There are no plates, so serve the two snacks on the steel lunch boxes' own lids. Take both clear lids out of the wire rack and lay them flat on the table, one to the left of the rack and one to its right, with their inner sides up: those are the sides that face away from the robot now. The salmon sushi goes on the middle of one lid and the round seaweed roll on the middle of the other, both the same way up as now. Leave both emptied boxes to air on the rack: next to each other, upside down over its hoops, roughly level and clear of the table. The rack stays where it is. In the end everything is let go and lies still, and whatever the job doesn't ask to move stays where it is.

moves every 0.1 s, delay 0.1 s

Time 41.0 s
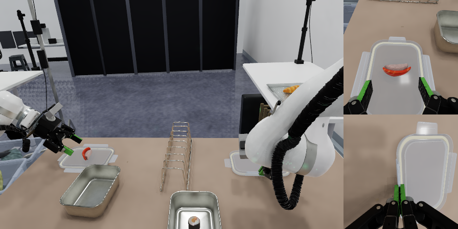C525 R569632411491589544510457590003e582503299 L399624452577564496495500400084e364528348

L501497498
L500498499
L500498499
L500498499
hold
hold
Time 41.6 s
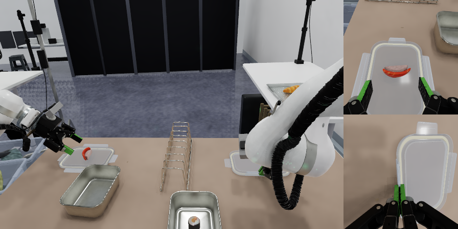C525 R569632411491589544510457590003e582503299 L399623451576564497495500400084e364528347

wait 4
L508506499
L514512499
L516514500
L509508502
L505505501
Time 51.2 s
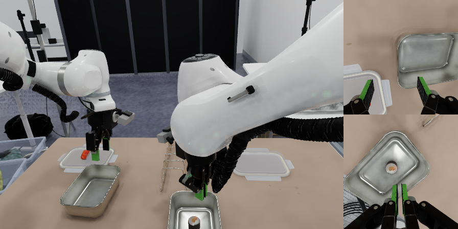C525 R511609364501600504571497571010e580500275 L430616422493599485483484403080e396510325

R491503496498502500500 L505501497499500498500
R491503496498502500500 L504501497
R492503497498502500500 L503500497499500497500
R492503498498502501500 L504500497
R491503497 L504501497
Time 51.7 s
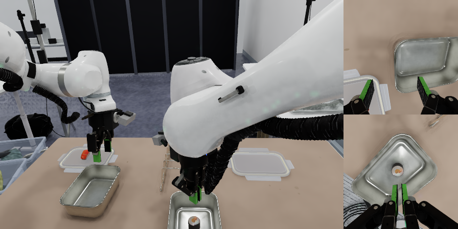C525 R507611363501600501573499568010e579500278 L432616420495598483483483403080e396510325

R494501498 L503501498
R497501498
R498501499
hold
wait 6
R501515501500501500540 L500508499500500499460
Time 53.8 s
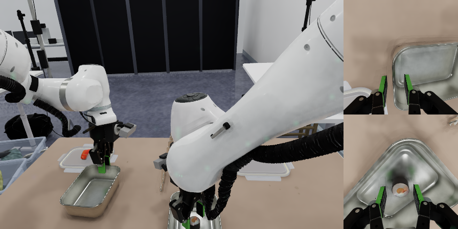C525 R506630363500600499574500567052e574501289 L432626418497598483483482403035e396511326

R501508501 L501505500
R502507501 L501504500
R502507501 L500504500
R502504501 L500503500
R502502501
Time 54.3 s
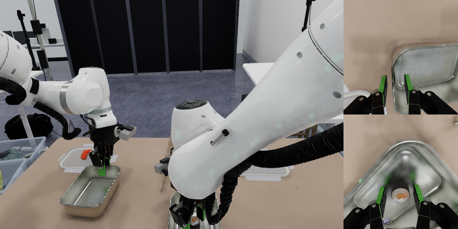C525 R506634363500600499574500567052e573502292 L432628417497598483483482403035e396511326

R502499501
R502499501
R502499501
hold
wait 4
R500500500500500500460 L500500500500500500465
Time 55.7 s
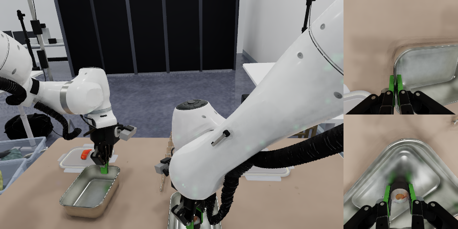C525 R507634363501600500574500567032e573502291 L432628418497598483483482403006e396511326

R500481500500500500468 L500477500500500500493
R500462501 L501455500500500500493
R504450503499502500490 L502446500500495500493
R507455506499503500490 L504457500499491500493
R513464514499506501490 L508474503499487500493
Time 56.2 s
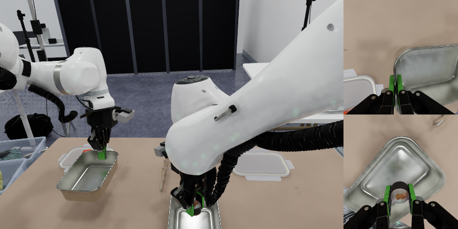C525 R508618364501600500576499565032e577500283 L433612418498599483487483402006e394508322

R516465518499508501490 L511477505499484500493
R520473521499509500490 L510480504500484500493
R519481522499509500490 L510482503499485500493
R515490517500506500490 L507487502499488500493
R517494519500506500490 L507486503500488500493
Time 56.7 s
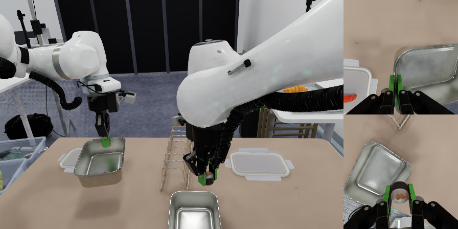C525 R518604374500600500585500553032e580500280 L438601420503598482514482403006e394508321

R519496522500507500490 L508486504500487500493
R520497523500507500490 L508486503500489499493
R518498522499506500490 L508486502499488499493
R519499522500507500490 L509487503499486500493
R521499524500507500490 L509488504500488500493
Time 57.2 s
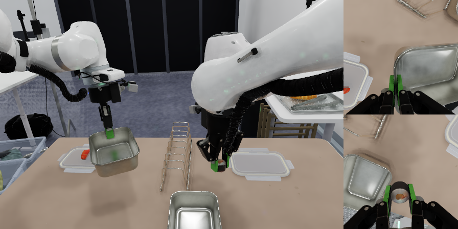C525 R528602385500600500591500542032e580500283 L442595421508598483536481409006e395508321

R520500524500507500490 L512491505500488500493
R519500524500507500490 L513495506499487500493
R520499523500506500490 L514495506500489500493
R520502523499507500490 L515496506500488500493
R519504524499508500490 L515497507500486499493
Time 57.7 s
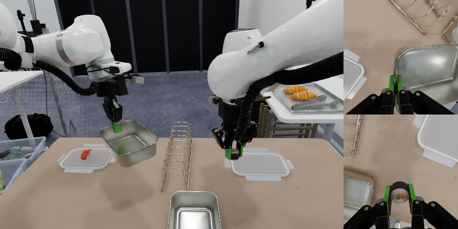C525 R540602397500600500596500529032e581501290 L449591423512598484556480419006e396509323

R519505523500507500490 L514498507500488499493
R519508522500506500490 L515498507499488500493
R518510522500507500490 L516497507499486500493
R517511522500507500490 L515497508500488500493
R517513523500507500490 L515498507500488500493
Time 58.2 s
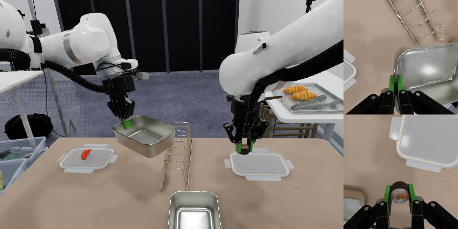C525 R550605407500600499599500516032e581502297 L456590426516598486572479434006e398510324

R517514522500507500490 L516497507500487500493
R517514521500506500490 L516497507500489499493
R518515522500507500490 L515498507500488499493
R517515522501508499490 L515498508500486500493
R517515521501507500490 L515497507500488500493
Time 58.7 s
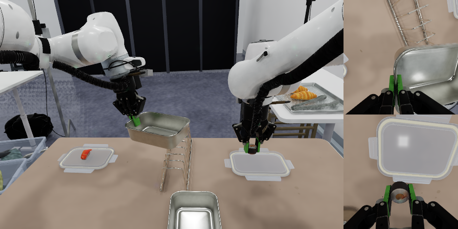C525 R561613418500600499600500501032e582506308 L464589430519598490586478454006e401512326

R516520519500506500490 L516498507500488500493
R513520517500506500490 L513498508500487500493
R510519516500505500490 L514497507500489500493
R505511510 L509498504500494500493
R503509505500501500490 L506498505501495500493
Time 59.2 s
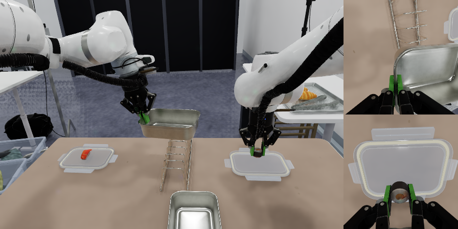C525 R569623427500600499600500490032e583510318 L472588432521597493593478472006e403514328

R502510504500501500490 L505499504500493500493
R503514505500502500490 L507499504500494500493
R502512505 L506499504500496500493
R501508504 L504498504501496500493
R501507503 L504498502501496500493
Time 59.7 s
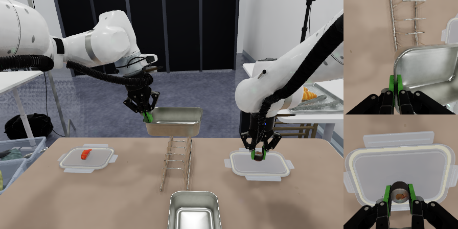C525 R570628428500600499599500488032e583512321 L474588434522597495596477481006e405515329

R501507503501501500490 L504499502500497501493
R501507503 L504499502500497501493
R501507503 L504498503500497500493
R501505502 L502498502
R500502502 L501499501
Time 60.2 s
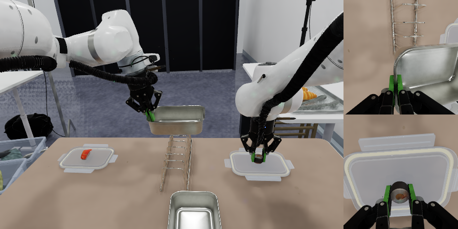C525 R571631429500600500599500487032e583513322 L476588434522597496596478486006e406515329

hold
hold
hold
hold
hold
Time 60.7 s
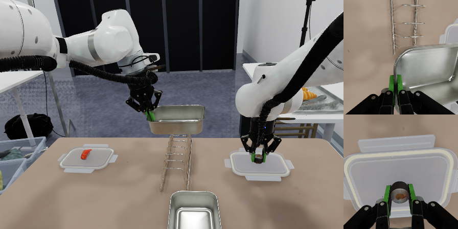C525 R571632429500600500599500487032e583513323 L476588435522597496596477487006e406515329

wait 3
R500496500500501502540
R500491500500501504540
R499480499501500510540
R497472498501500514540
R493470497501500518540
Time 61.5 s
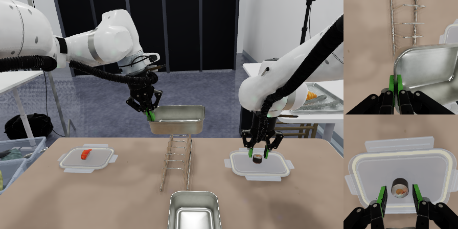C525 R571626430491600501599509487054e584512321 L476588435522597496596477487006e406515329

R488473496501500520532
R483477497502500521523
R483477497503499520515
R482478497503499520505
R482478497502500520500
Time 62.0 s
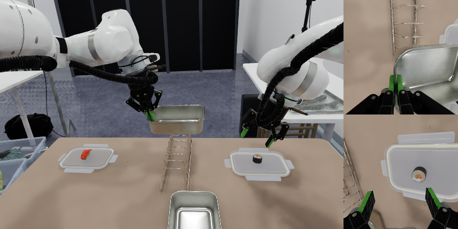C525 R564613429458590505590543488090e589509315 L476588435522597496596477487006e406515329

R484478497502500520500
R483476498502500520500
R483476498502500520500
R483477498503500520500
R481479498503500520500
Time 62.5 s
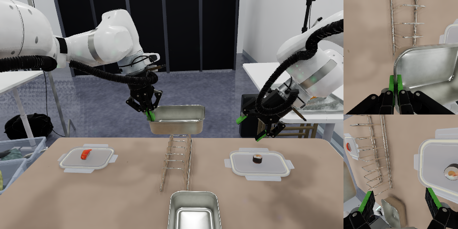C525 R556603429431572509571569490090e591508314 L476588435522597496596477487006e406515329

R480482497502500520500
R477486498502500520500
R476488499503500520500
R475490498503500520500
R475489498502500520500
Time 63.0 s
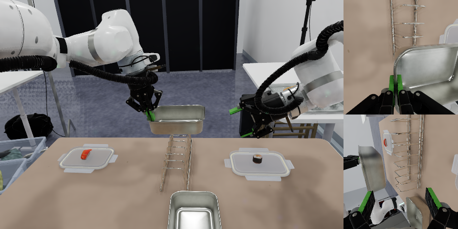C525 R543593428409539511539592495090e594510316 L476588435522597496596477487006e406515329

R476489498502501520500
R476490499503501520500
R471491499503501517500
R469493501502500513500
R477495501501500507500
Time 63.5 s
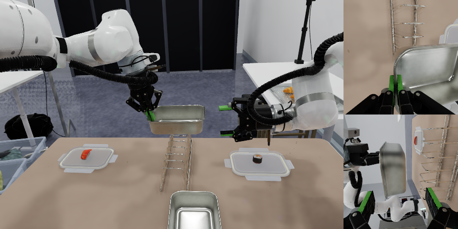C525 R529589428401506513506600499090e596514322 L476588435522597496596477487006e406515329

R483496502500500503500
R487497503
R483499503500501501500
R485500503
R490500502
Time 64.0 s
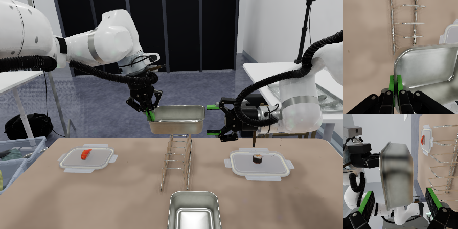C525 R520588428401502513502600499090e594515324 L476588435522597496596477487006e406515329

R493499502
R492499502
R492499502500500501500
R493499502
R494499502
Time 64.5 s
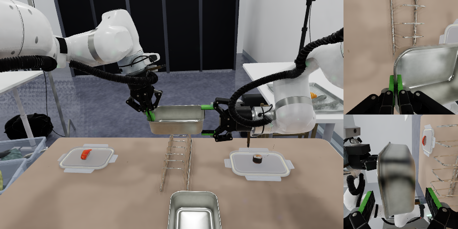C525 R516588429401501512501600499090e593515325 L476588435522597496596477487006e406515329

R496499502
R498499501
hold
hold
hold
R500500501500501501460
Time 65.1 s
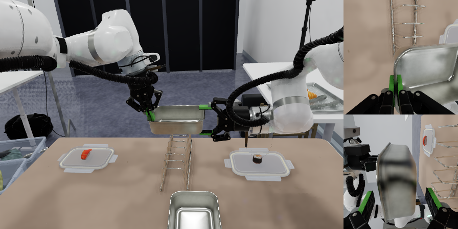C525 R514587429401501512501600499090e593516326 L476588435522597496596477487006e406515329

R500500500500501501460
R500500500501500500460
R500499500501500500460
R500499500500500500460
R500500499500500500460
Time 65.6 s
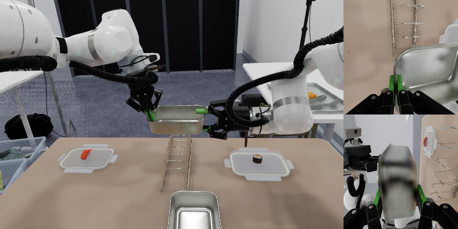C525 R514587430401500513500600500058e593516326 L476588435522597496596477487006e406515329

R499500499500500500460
R499500499500500500460
R499500499500500500460 L498494501500500500528
L497488501501500500528
L492475499500500500527
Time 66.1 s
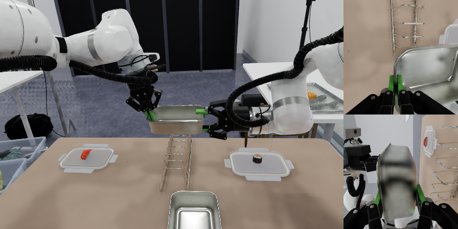C525 R514588429401500513500600500056e593516326 L476586435523597497596477487012e405515329

R501499501 L486470494499501501518
R501498501 L485470495500502501509
R501499501484500502490 L480483487500505501500
R500499500468500504490 L475495479500508501500
R500500500467500504490 L472498477500508501500
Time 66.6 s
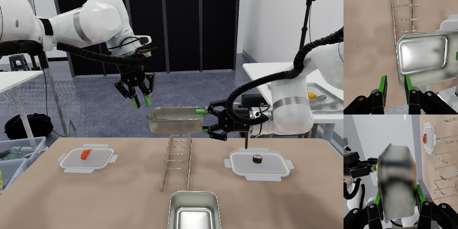C525 R514588429401500513499599490056e593516325 L471574433522597496596477483035e402512326

R500500500460500505490 L485502473500512500500
R500500500452500506490 L498510468500516501500
R500499501453499506490 L509516467500517501500
R500499501455499505490 L513515471501516501500
R500499501470499503490 L510511480501511500500
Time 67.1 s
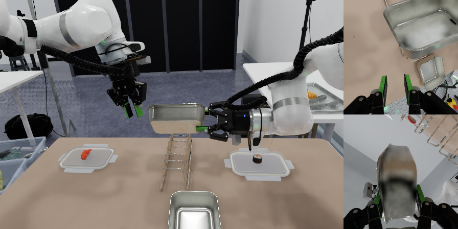C525 R514588429401500513489554417056e593516326 L466576417520598491588478457035e397506315

R500499500470500503490 L510513480501511500500
R500500500460500505490 L511514476501515501500
R500499500469500504490 L512512478500512501500
R500498501469500504490 L511511480500511501500
R500499501460500505490 L510513477500514500500
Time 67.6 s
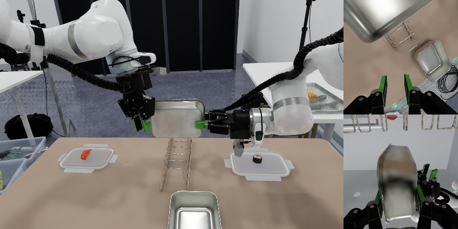C525 R514588429401500513487494401056e593516326 L473582406517598488576479438035e397505311

R500499500470500504490 L510512477500511501500
R500499500470500504490 L511512478501511500500
R500499500459500505490 L511513477501515501500
R500498500469500503490 L511512478501512501500
R500498501468500503490 L515513484501512501500
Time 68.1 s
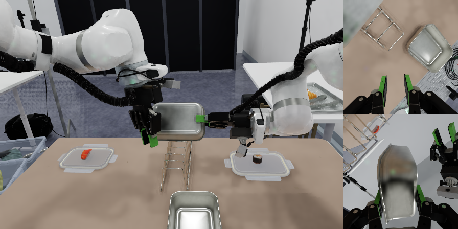C525 R514588429401500513490433426056e593516326 L479589393513598484559480422035e397504309

R500499501457500505490 L517515486501515500500
R500499500471500504490 L515514488500511501500
R500499500472500504490 L518515495500511501500
R500500500461500505490 L520516499500514501500
R500499501470500503490 L522516498500511501500
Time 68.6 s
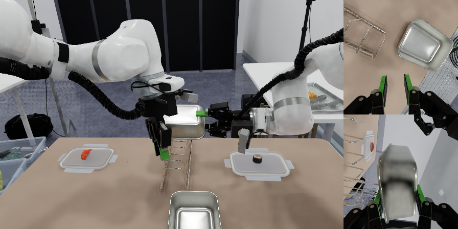C525 R514588429401500513498402482056e593516326 L488595388509598483539481410035e401506311

R500506515489500498490 L519514498501510501500
R501514527498500495490 L516511499501511500500
R500519535499499494490 L521515497500512501500
R500512520499499496490 L514512499500507501500
R501514516499499496490 L514512500500509501500
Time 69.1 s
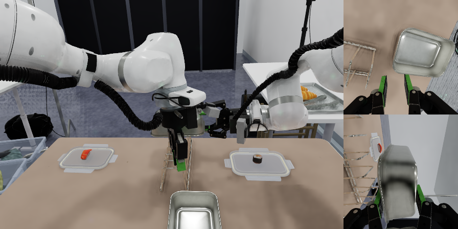C525 R515593439401507513493400501056e593521332 L499603386505598482521482404035e409510317

R501520518499499495490 L517516497501514501500
R500522520500499496490 L519518496500512501500
R499522511 L512522496500511501500
R500521501 L502520496500512500500
R500522500 L503523493500511501500
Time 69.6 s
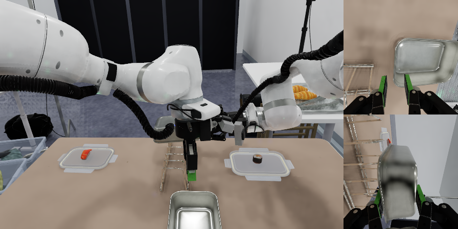C525 R515602446401512512488401502056e593528338 L506611384500598482500482402035e415515321

R499515501 L503516497501507500500
R499511502 L501504500
R500510501 L498499500
R500513500 L498500499
R500511501 L498501499
